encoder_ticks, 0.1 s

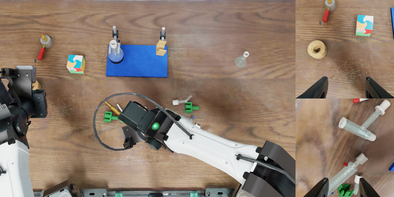R joints 57 97 63 -46 17 -54, 226 3 96, 34 -2 -94, 89 32 32, 34. L joints 24 62 50 -39 15 19, 287 336 208, 66 4 -75, 2 -100 -3, 41. Camera 31 33 906, 32 -1 -95, -1 -100 1
2700,3153,2769,1530,2239,1438,34,2321,2749,2613,1608,2213,2269,41

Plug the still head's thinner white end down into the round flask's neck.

2727,3207,2822,1492,2277,1310,32,2325,2758,2600,1605,2228,2275,41
